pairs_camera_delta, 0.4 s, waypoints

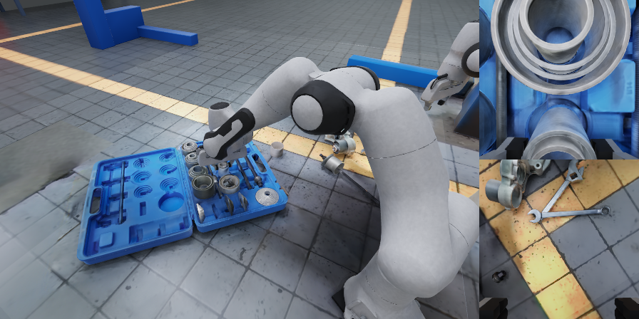R 747 -210 918, 0 76 65, 88 -30 36, 78. L -69 27 1010, 0 75 66, 95 -21 24, 46. Camera 759, 0 -75 -66

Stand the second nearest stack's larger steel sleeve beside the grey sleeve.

L: position x=+0 y=-32 z=-28 grip=-7
